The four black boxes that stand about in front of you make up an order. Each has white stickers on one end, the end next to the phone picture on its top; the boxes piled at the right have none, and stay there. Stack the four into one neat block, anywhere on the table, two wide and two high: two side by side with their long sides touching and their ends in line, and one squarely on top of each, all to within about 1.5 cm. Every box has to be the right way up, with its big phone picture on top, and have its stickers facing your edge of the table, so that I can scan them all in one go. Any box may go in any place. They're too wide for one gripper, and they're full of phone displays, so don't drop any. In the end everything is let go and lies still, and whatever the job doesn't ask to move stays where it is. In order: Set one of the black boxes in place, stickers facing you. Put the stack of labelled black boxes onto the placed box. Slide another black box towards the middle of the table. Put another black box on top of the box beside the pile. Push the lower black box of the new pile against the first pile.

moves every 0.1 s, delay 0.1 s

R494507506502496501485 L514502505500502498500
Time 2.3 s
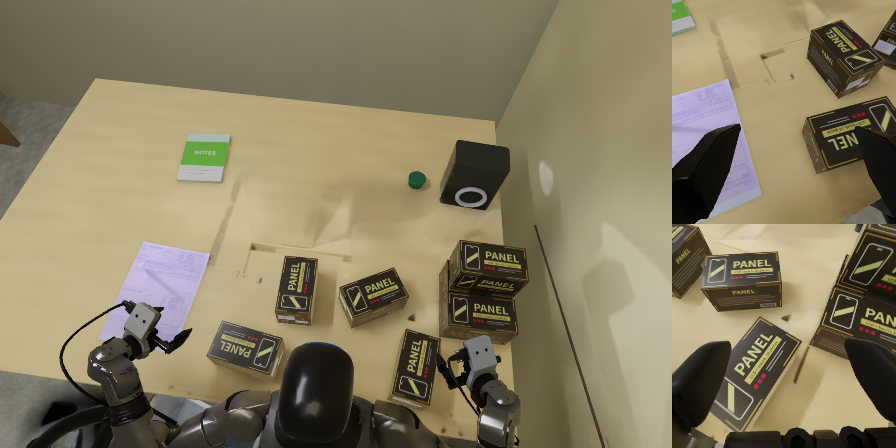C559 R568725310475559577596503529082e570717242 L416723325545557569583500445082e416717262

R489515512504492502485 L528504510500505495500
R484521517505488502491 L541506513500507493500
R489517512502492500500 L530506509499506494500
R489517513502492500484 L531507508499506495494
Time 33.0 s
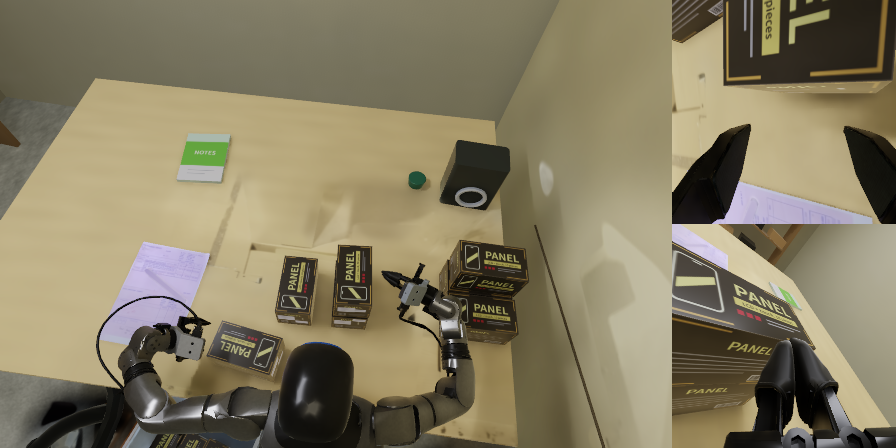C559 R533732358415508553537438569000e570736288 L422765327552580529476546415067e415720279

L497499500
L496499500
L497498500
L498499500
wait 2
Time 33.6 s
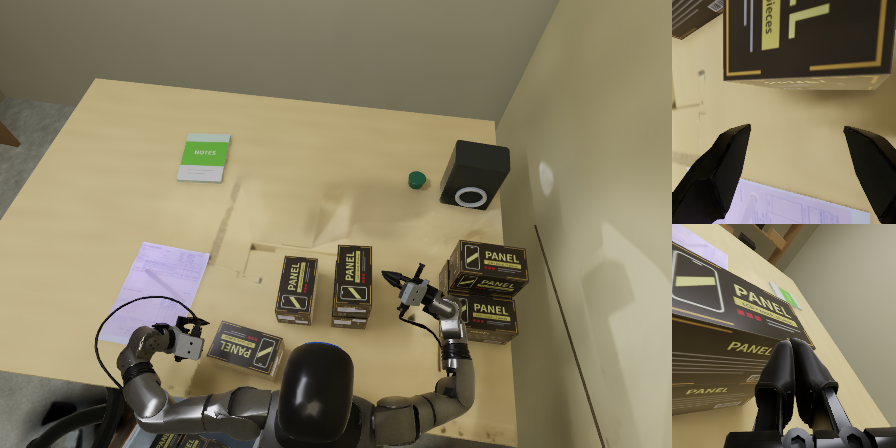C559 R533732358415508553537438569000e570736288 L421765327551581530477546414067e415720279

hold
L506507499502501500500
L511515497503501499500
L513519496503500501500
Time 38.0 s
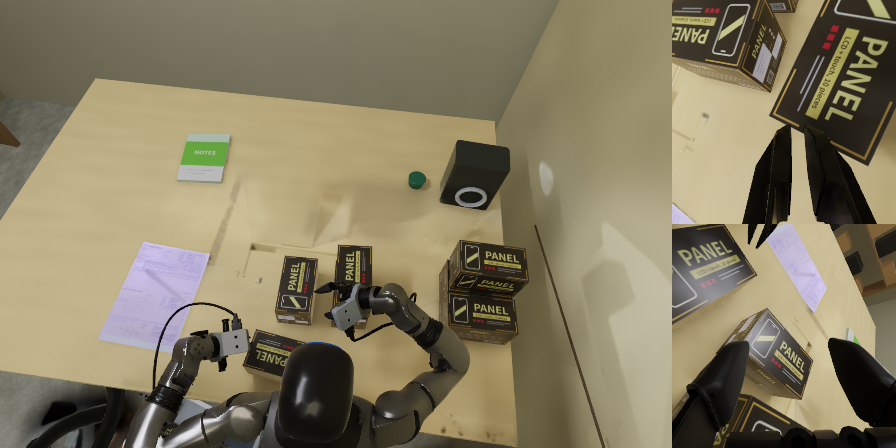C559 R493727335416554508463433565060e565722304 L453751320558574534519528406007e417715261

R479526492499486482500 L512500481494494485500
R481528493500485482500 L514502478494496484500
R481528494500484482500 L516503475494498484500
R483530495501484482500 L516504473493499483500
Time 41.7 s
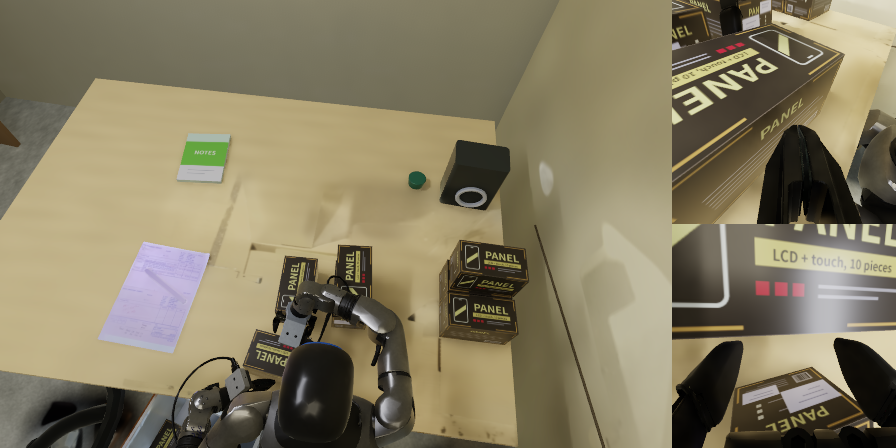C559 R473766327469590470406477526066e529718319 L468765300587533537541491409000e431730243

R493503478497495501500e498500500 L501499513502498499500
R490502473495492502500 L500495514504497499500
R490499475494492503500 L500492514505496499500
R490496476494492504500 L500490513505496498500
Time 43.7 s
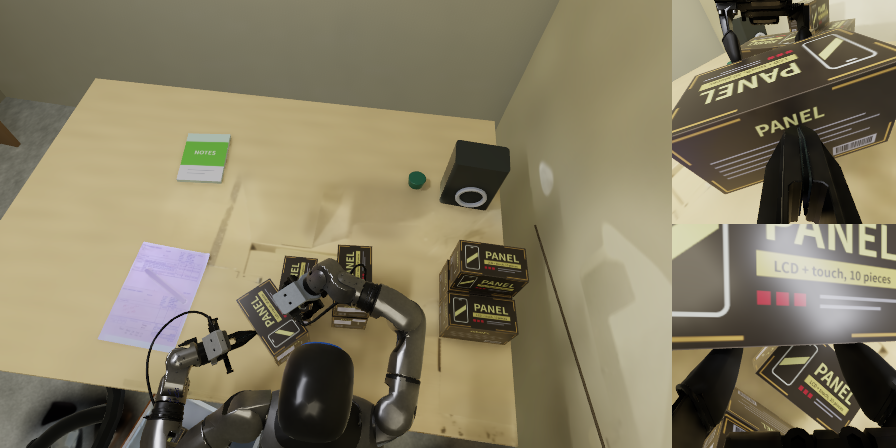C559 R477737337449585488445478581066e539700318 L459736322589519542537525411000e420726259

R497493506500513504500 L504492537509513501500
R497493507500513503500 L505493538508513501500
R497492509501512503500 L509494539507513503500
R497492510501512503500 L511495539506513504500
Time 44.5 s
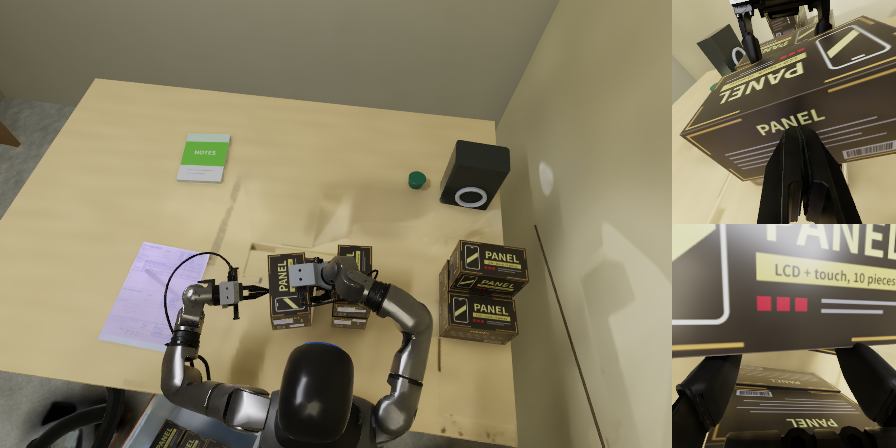C559 R488738352453587515491479597066e541699317 L465736348595524519509538408000e422731294

R491491510503505502500 L519496530508500502500
R490490509504502502500 L518492526508500500500
R487490507504500503500 L517491522508499499500
R487491507504499502500e490502502 L519490520509499497500
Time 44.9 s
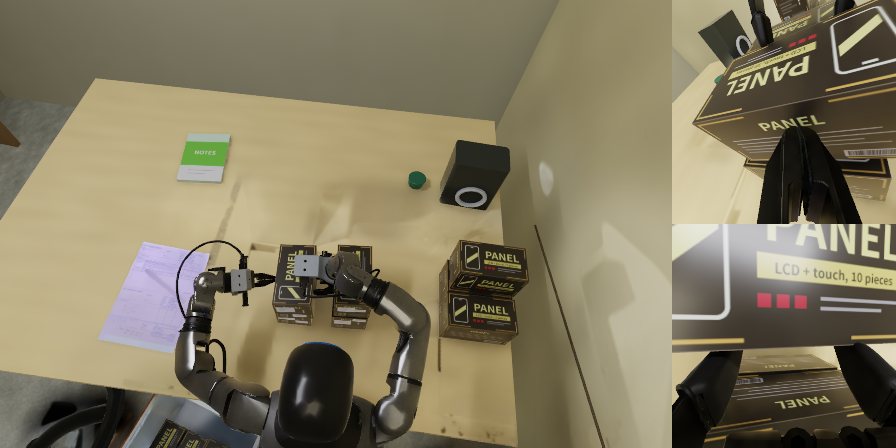C559 R492739357458589520505480598066e540699317 L468739357593528522509540409000e426732302

R485496505504497503500 L518494516509500496500
R481502500504494504500 L514497508509502496500
R478503495504491505500 L512497502508504497500
R478504494504490505500 L511498501507504497500
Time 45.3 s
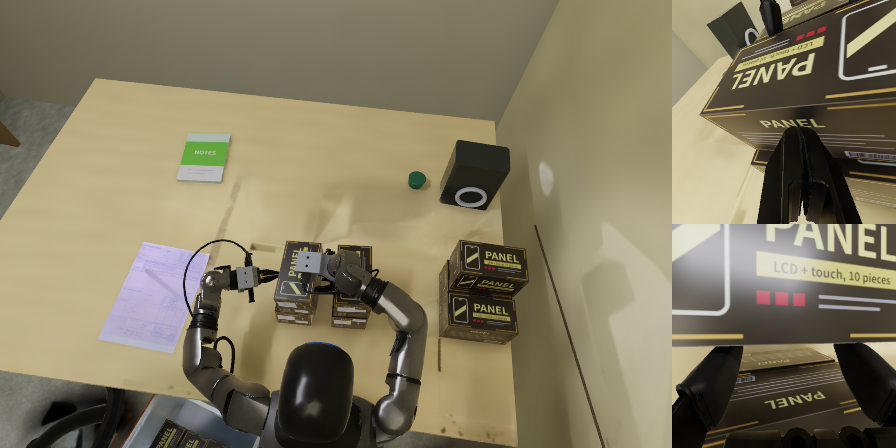C559 R494742360461589523512480597066e539701318 L470743361592527527514543411000e429734304

R479503493503490504500 L510501500504504499500
R479504493503490504500 L508504499502504500500
R484502495502492502500 L504503500500502501500
R491503498502495501500 L500502501499500502500e498494502
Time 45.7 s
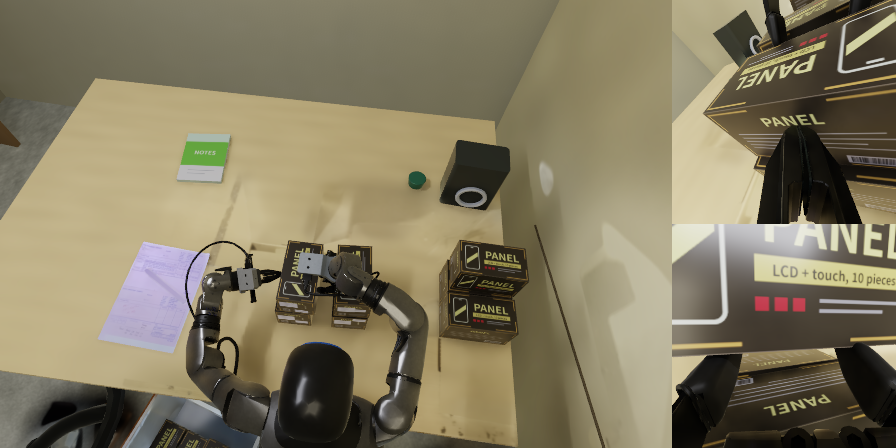C559 R494744360461589525513479597066e540703318 L470743362593523528515546413000e430735305

R499503498501496500500 L494500501e497492502
R506503499501497500500 L489498502500500501500
R507492498 L489480504
R508481498 L488466506503498499500
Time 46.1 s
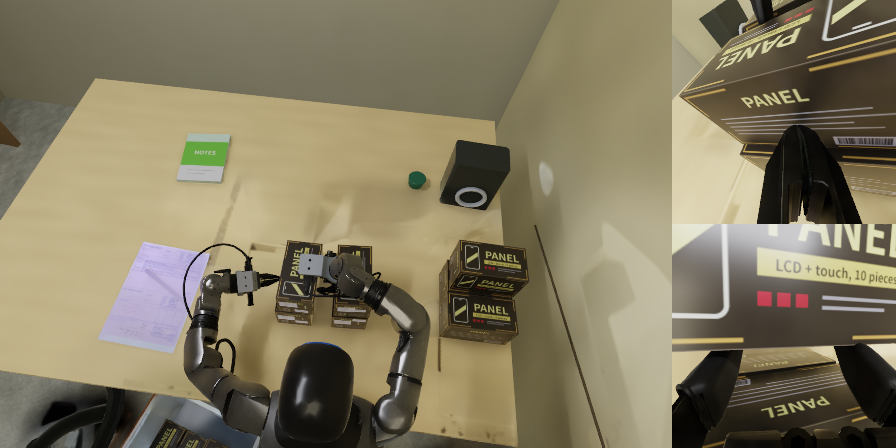C559 R495744360460588525510478597066e541702318 L468748361592529526512543410000e429734305

R509467500501500501500 L487452506503497500500
R510460501501500502500 L487445506504497500500
R517466498500501502500 L491472505504498504535
R522475495500502502500 L496503503504499508535
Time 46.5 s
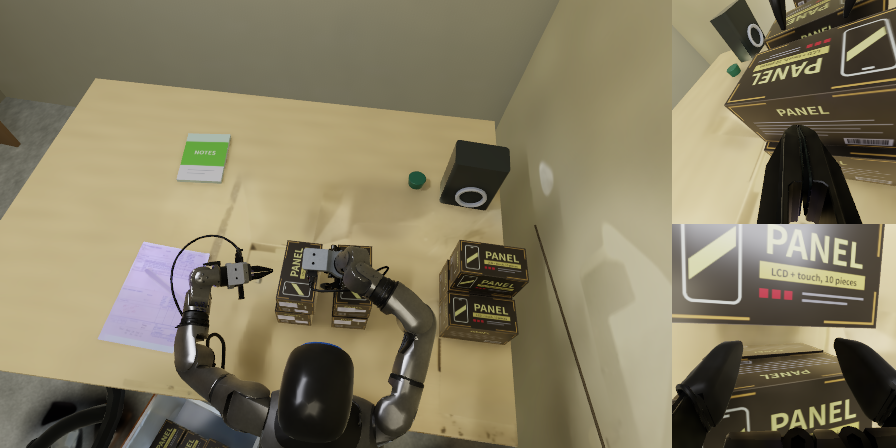C559 R497733359458588524509477597066e544697316 L464737362591531528513543411005e426729304

R527482492500503502500 L498526502503500512526
R525482489 L498533503503501514538
R525481490501502501500 L498532505503501514532
R523483491e519499489 L497530505503501514519
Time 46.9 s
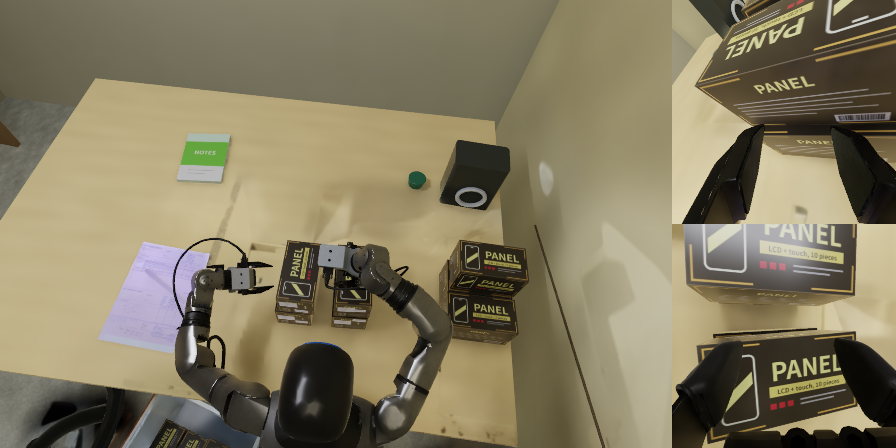C559 R506726356457586525512478597066e551694312 L464748361586543527505545411055e427730304

R517488493501501501500e513501493 L497518506503500510500
R514489497 L497513506503500508500
R514491498502502500500 L497509507503501507500
R514492498 L498508507503501507500
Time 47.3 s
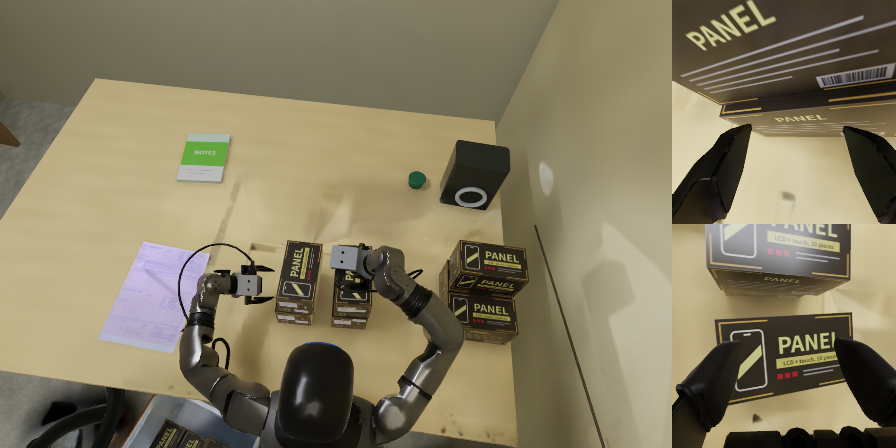C559 R511722353455586526513478597066e555693308 L463758360580554525498544410066e428732305

R512493498 L498505508503501506500
R510494499501502500500 L498503507502500504500
R508495500 L498500508503500503500
R507495500 L498498507503499502500
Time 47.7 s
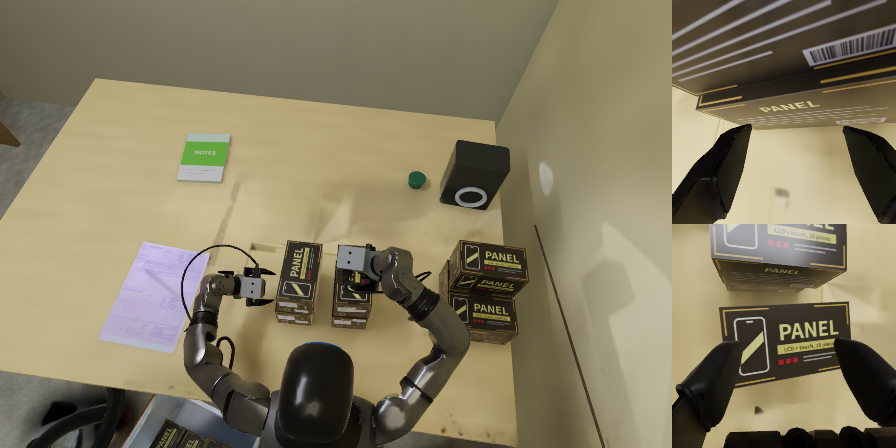C559 R514719352455585526514478596066e558692306 L463763360577560523493543410066e430733307

R506496500 L499496508503500502500
R507496501 L499495508503500502500
R507497501 L499496507503500502500
R507497501 L499496507503500502500
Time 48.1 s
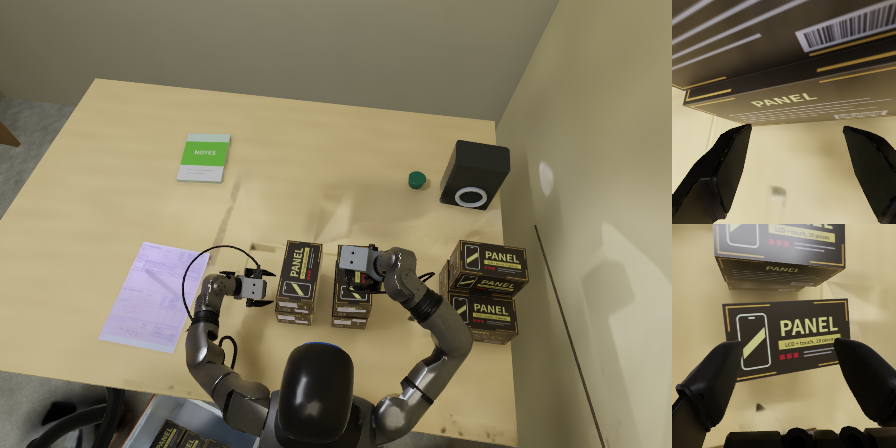C559 R515718351455585526514478596066e558692305 L462766361575562522491543410066e431733307

R506498502 L500494508504499501500
R505499502 L500492508503499500500
R504500503 L500489508504499499500
R504500503 L499490507503499500500
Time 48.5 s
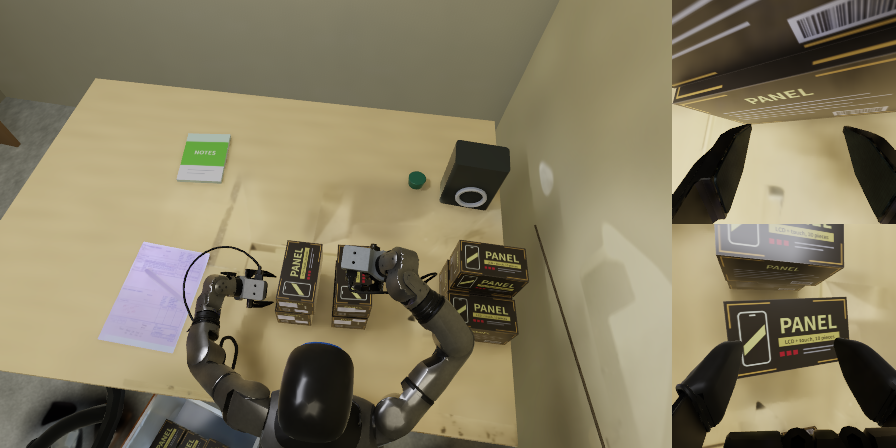C559 R516717351454585526514478596066e559692305 L462767361574563522490543410066e431733307

R504500503 L500489507503499499500
R504500503 L500489507503499499500
R503500502 L499491506503499499500
R502500501 L499493504
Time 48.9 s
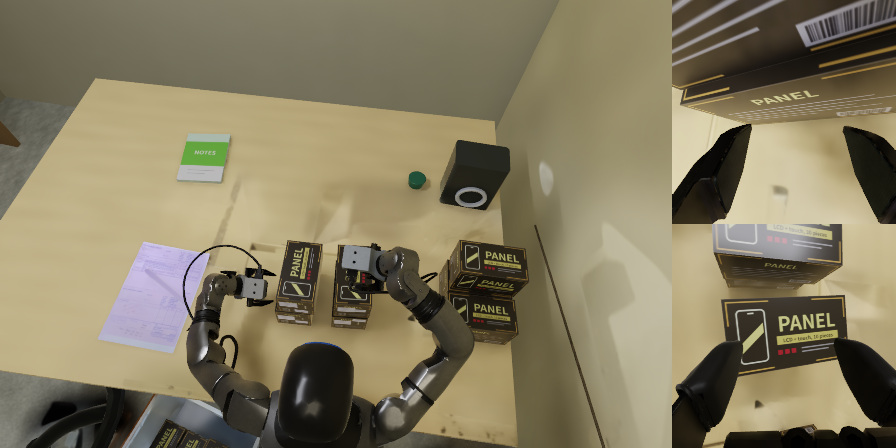C559 R517717351455585527515477596066e559692305 L462766361574563523490544411066e431733308

L499495503
L500497502
L500498501
hold
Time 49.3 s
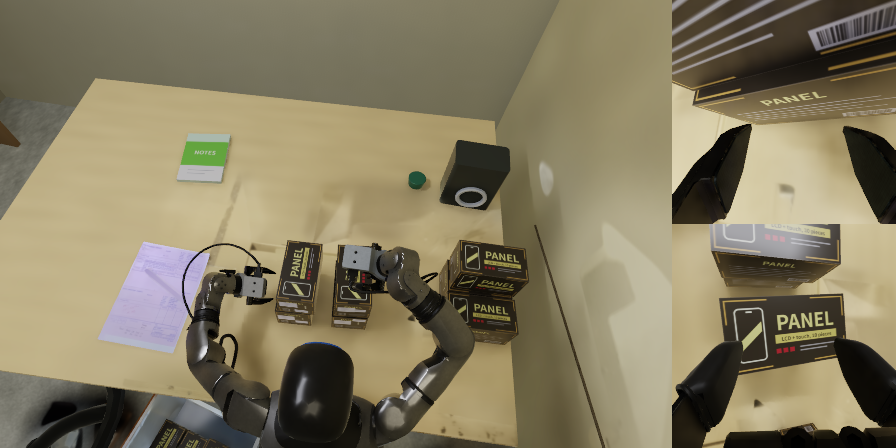C559 R517717352456585528515477596066e559692305 L462765362574562524491545411066e431733308

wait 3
L502506500
L504511500
L507516500499501499500
L508517498
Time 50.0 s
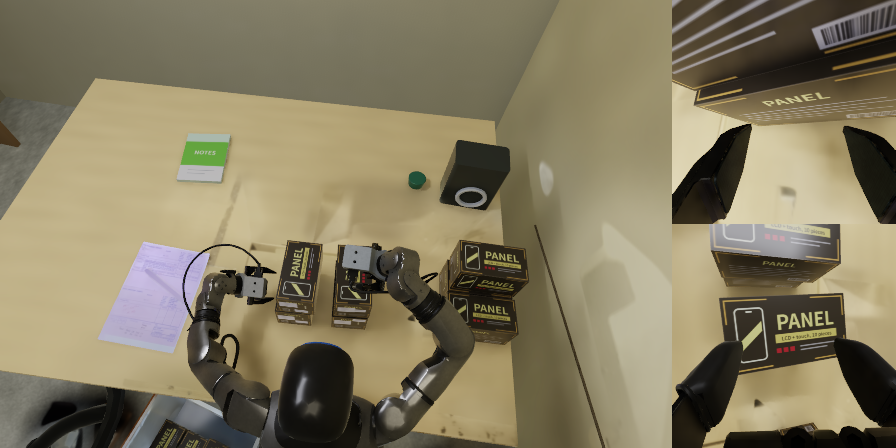C559 R517717351456585528515477596066e559692305 L463766363575561525492546411066e432733308

L513512497499503499500
L516506497499503499500
L521504496499504496500
L522504496499505494500
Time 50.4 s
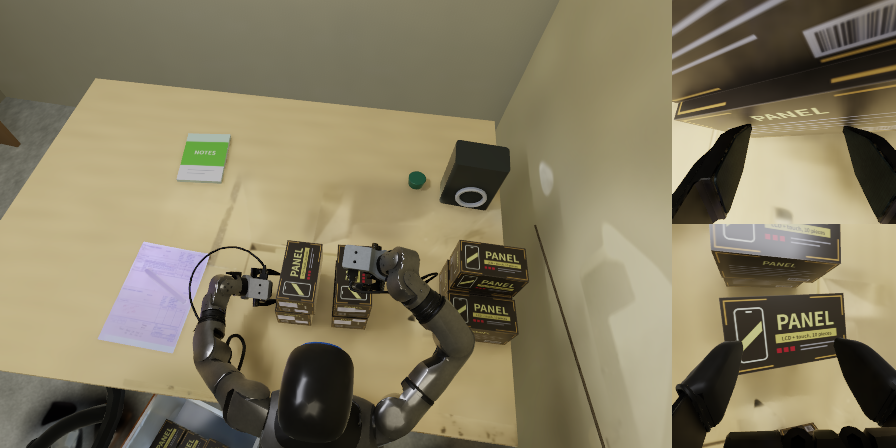C559 R517717351456585528515477596066e559692305 L466768363577559524492546411066e434735309

L528503495499506491500
L529502494499506491500
L529500494499505492500
L529500494500505493500
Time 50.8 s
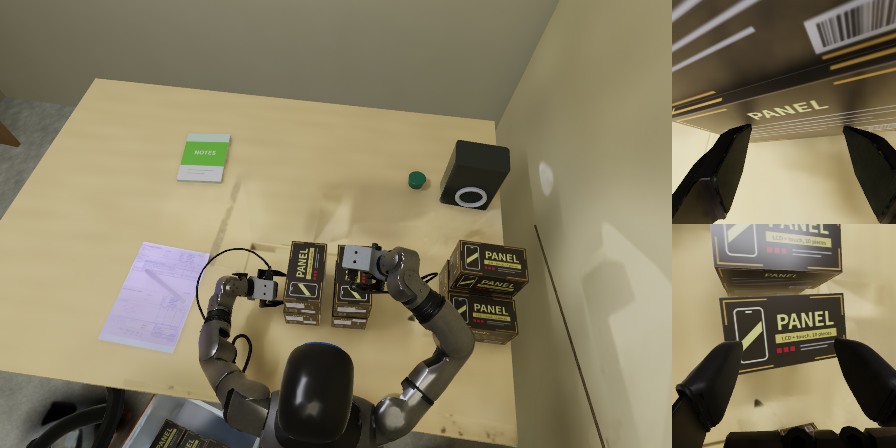C559 R517717351456585528515477596066e559691305 L472769362582554521493545411066e437737310

Re501496496 L531500494500504495500
Re501495496 L531500494500503497500
L524501495500503498500
L516501495500503499500
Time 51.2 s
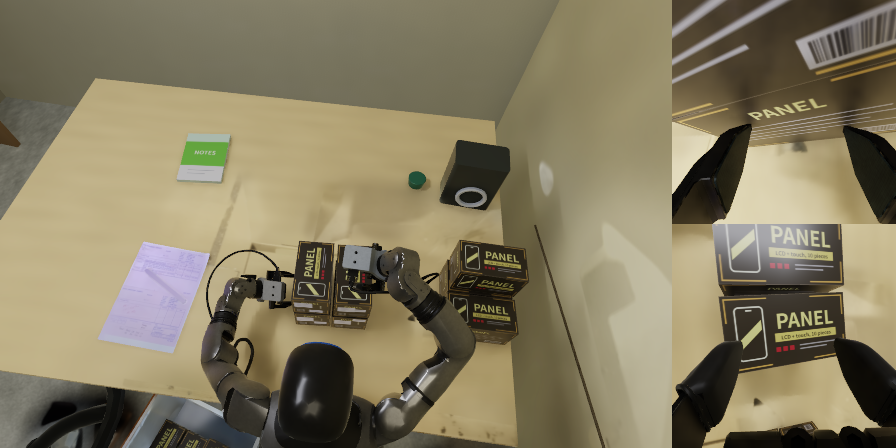C559 R517717351456585528515476596066e559690304 L479769361584550521495545411066e437738309

L503503496499502500500
L496504497
L487496498499502501500
L481488500
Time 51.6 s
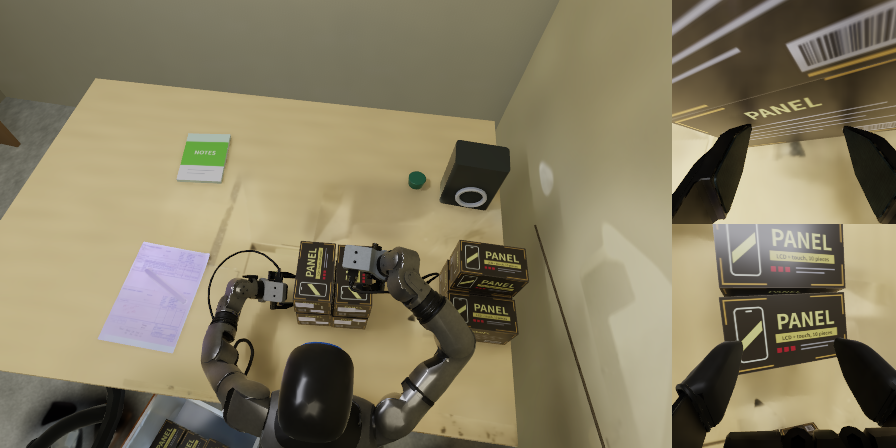C559 R517718351456585528515477596066e559690304 L478769361584550520494545411066e437738309

L485486500
L489487499500500500500
L490488499
L490489500
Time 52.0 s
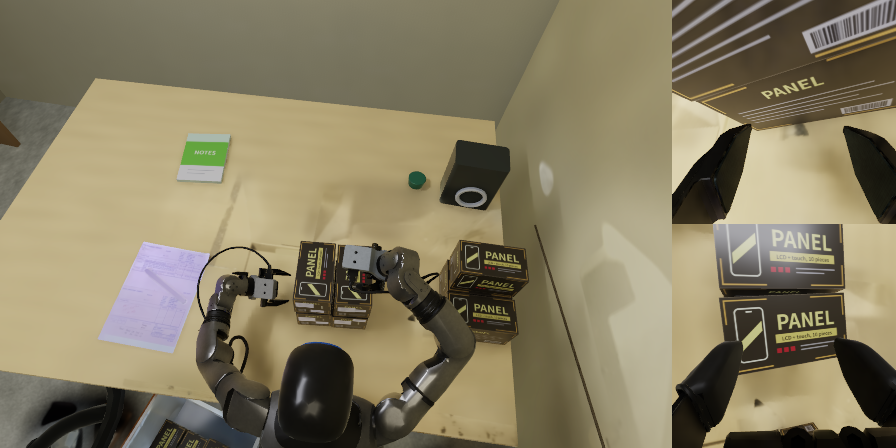C559 R517717351456585528515477596066e559690304 L472764361583551520494545411066e435736309

L492492499499500501500
L493493500
L495494500
L497497499
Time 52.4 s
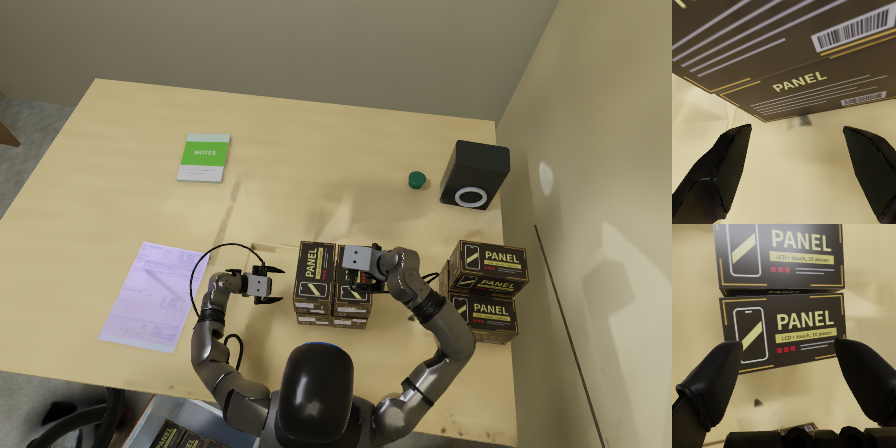C559 R517717351456585528515477596066e559690304 L469761361583552520493545411066e433734309

L496496500
L495496500500499501500
L495496500
L497496500
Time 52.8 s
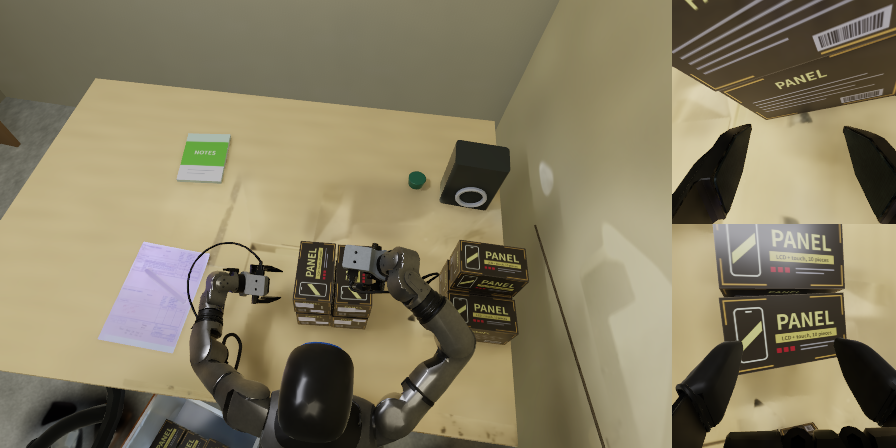C559 R517717351456585528515477596066e559690304 L468760361582553521494545411066e432734308

hold
hold
hold
hold
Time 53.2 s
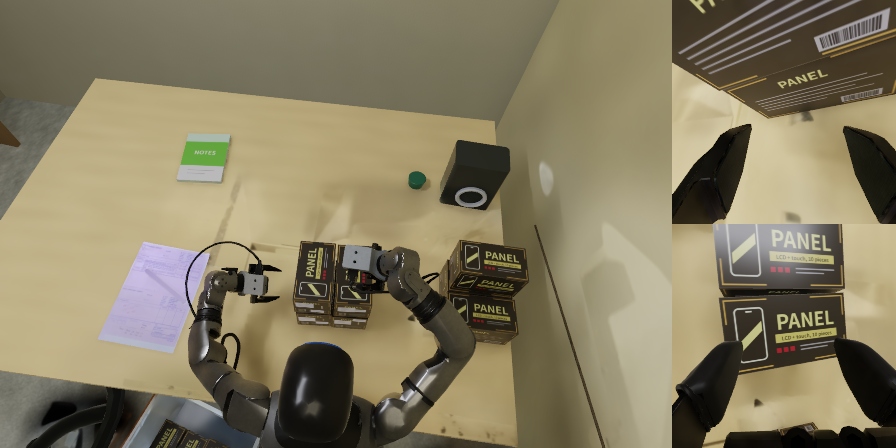C559 R517717352456585528515477596066e559690304 L467759361582553521494545411066e432733308

hold
hold
hold
hold
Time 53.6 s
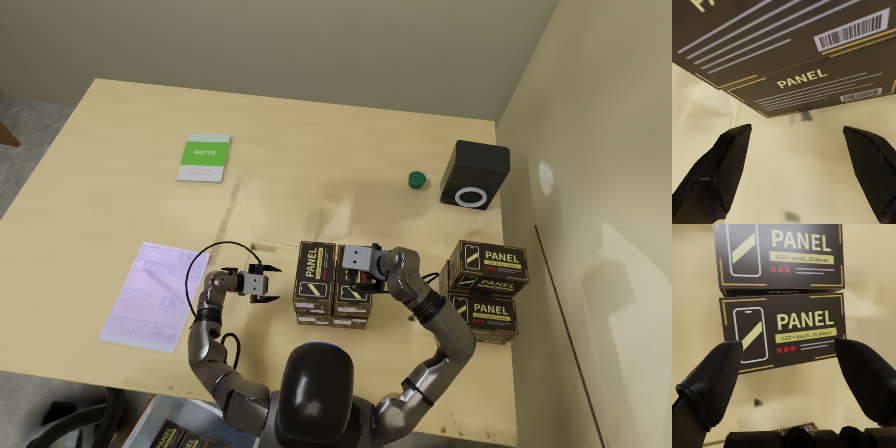C559 R517717352456585528515477596066e559690304 L467759361582553521494545411066e432733308

hold
hold
hold
hold
